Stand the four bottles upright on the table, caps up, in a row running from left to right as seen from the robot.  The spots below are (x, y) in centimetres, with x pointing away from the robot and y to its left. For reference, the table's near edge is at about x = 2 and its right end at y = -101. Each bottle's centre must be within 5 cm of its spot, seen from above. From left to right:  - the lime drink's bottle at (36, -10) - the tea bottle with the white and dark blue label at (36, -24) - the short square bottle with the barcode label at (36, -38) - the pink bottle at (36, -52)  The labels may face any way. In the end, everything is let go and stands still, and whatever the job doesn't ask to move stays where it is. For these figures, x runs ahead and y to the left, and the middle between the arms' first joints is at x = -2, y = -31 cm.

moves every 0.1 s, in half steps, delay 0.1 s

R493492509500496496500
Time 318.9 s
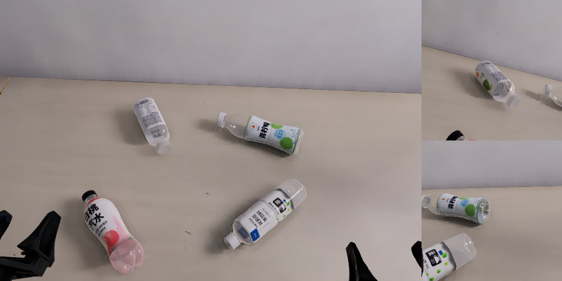C552 R565622294494517598600507505100 L425618305518509598594469485100

R483482517497492492500
R469484545484484481500
R461484567474478472500
R452490596465472463500
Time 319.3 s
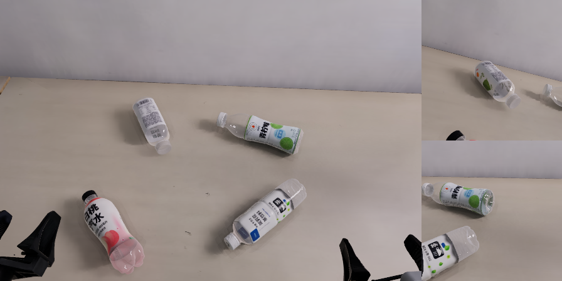C552 R563623298490527596599503510100 L425618305518509598594469485100

R445496615460468457500
R442512627454464452500
R441526633450460450500
R439536637452458452500
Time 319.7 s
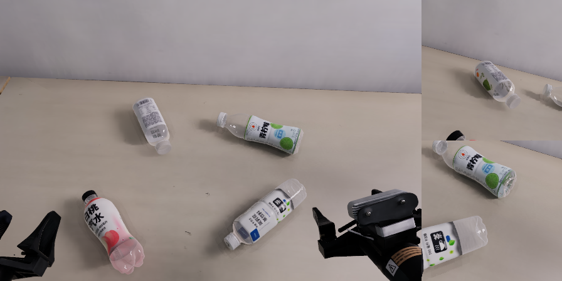C552 R555624316484554583595484528100 L425618305518509598594469485100

R437540640454458456500
R437540642458456457500
R441538643461456459500
R447540641465452459500
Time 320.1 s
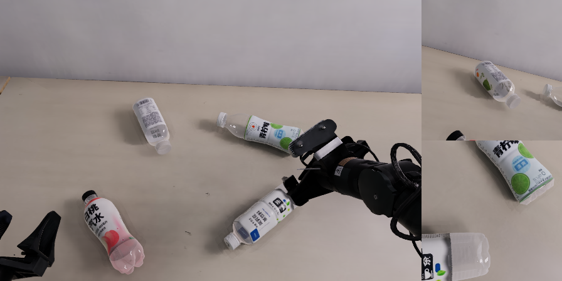C552 R545631340484578561579474555100 L425618305518509598594469485100

R451542636467452461500
R458546628469452460500
R462546621473454462500
R470544601477458468500
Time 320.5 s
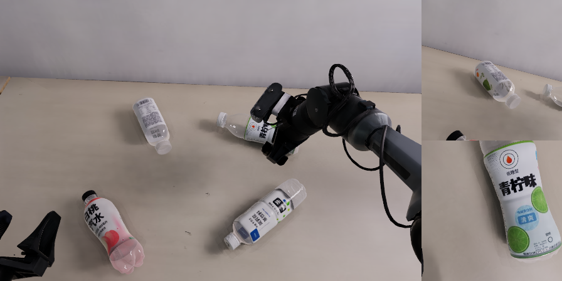C552 R536638365488590541556472578100 L425618305518509598594469485100

R477542582482464471500
R483530558491476483500
R483520543495486490500
R490508523500492496500
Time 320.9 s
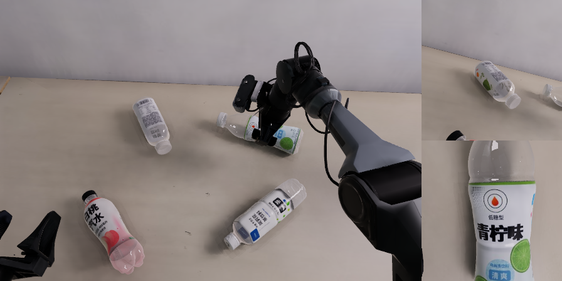C552 R532646379493595531538474589100 L425618305518509598594469485100

R495500510
R498496502
R500494502
R500496500
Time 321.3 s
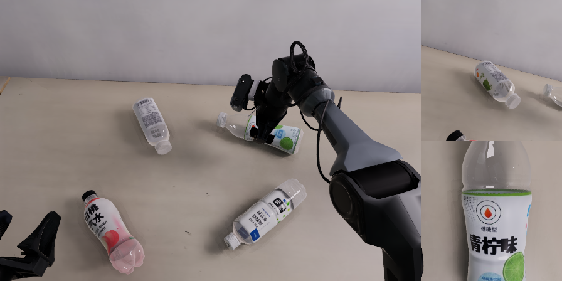C552 R531647381493595531536473589100 L425618305518509598594469485100

hold
hold
hold
hold
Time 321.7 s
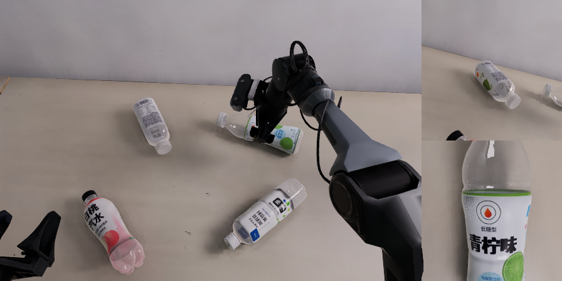C552 R531646381493595531535473590100 L425618305518509598594469485100

hold
hold
R501512512
R502524522504502502500
R502550530
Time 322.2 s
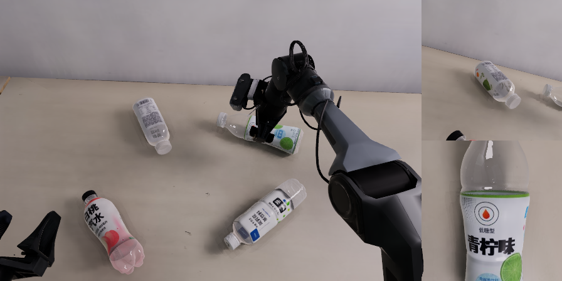C552 R530647382493595531535473590100 L425618305518509598594469485100

R503572534
R501576534
R503568532
R504544526
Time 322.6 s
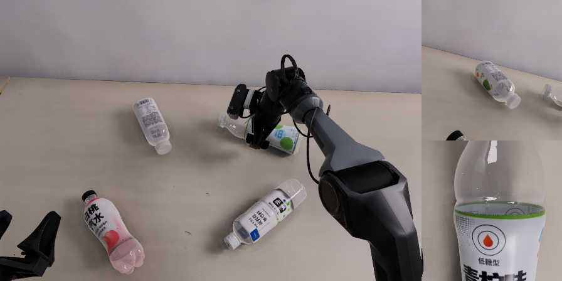C552 R530658385493595531535474590100 L425618305518509598594469485100

R504526522
R503510514504502502460
R502504506502502500460
R504500504500502500460
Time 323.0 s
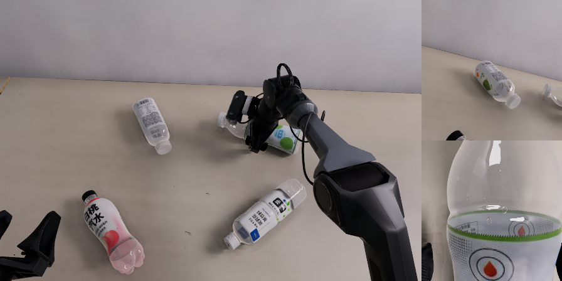C552 R529663386493595531535474590076 L425618305518509598594469485100

R504498504502502500460
R504500504500502502460
R504500504500502502460
R504500502500502502460
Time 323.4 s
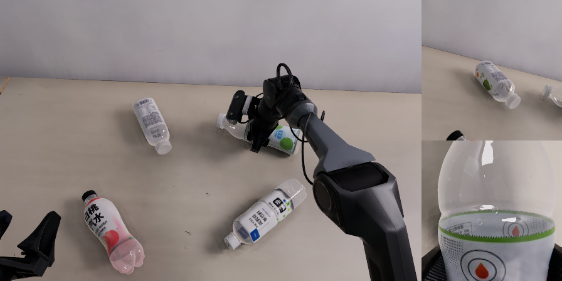C552 R530663386493595531535473590063 L425618305518509598594469485100

hold
hold
R504500502
R504500502
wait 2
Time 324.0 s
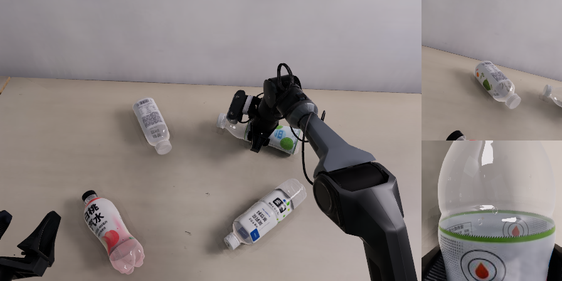C552 R530663387493595531535473590063 L425618305518509598594469485100

hold
hold
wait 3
R488478501508500499490
R478458500514502499490
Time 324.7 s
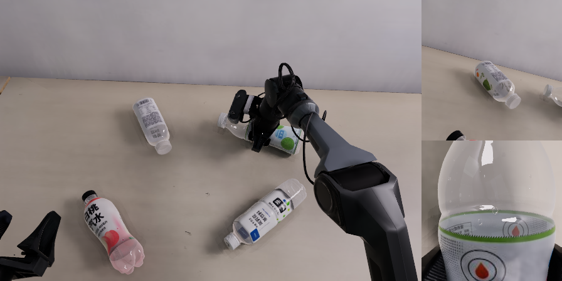C552 R530663387493595531536473590063 L425618305518509598594469485100

R443426489525504506490
R408396477535506515490
R367390467545504531490
R344396460548504542490
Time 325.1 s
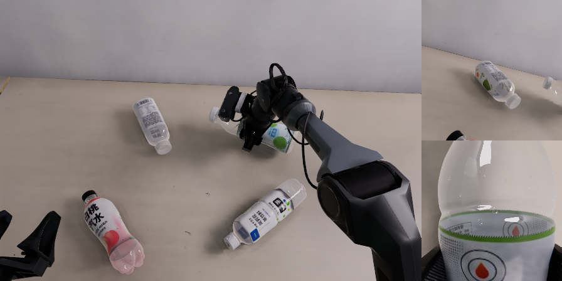C552 R522655383490591541539466585063 L425618305518509598594469485100

R334414453546502552490
R331428449543500559490
R331432445538496567490
R333430441534492572490
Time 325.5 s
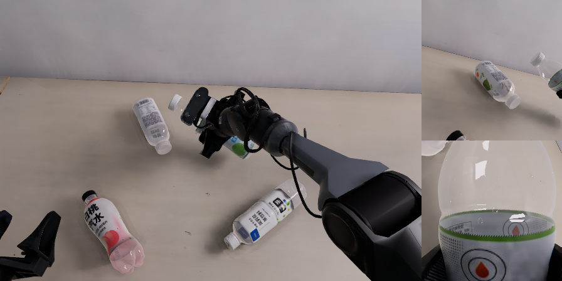C552 R496644375469573560551459576063 L425618305518509598594469485100

R336428437528486578490
R338426433525482582490
R340432429519472589490
R341440425517462591490
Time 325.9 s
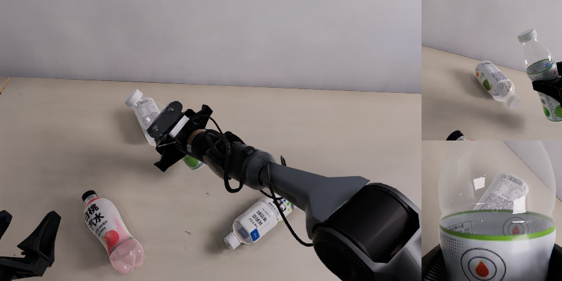C552 R470636365441545567561471573063 L425618305518509598594469485100

R364478431515458587490
R385510437513454583490
R420538450514458571490
R447546462513464561490
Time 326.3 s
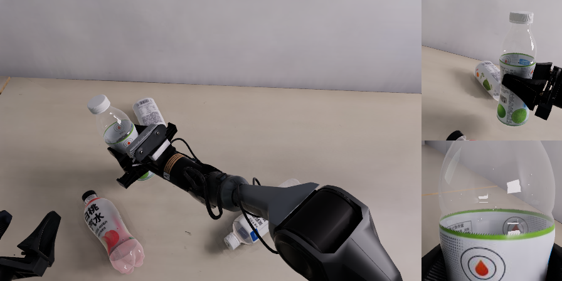C552 R449635356416506554554493584063 L425618305518509598594469485100

R472536478511476541490
R487524489510486527490
R494512496507494513490
R496510496502496506490
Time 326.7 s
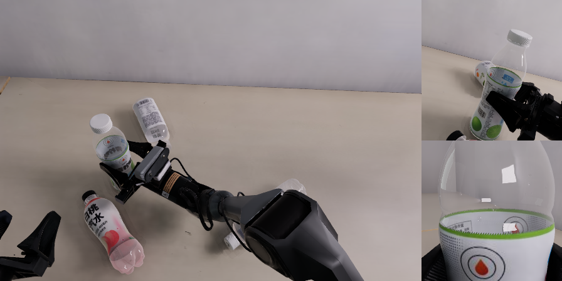C552 R444642352412484544545500590063 L425618305518509598594469485100

R496510496
R496510496
R496510496
R496510498
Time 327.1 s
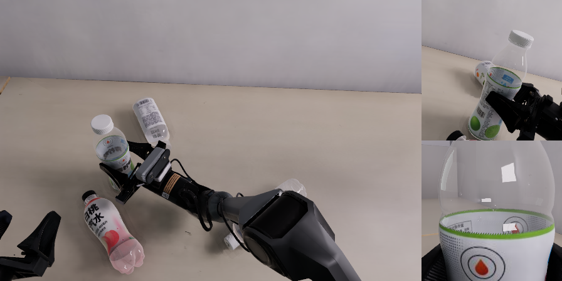C552 R444642352412482543544500590063 L425618305518509598594469485100

R498508498
R498508498
R500508498
R500508498
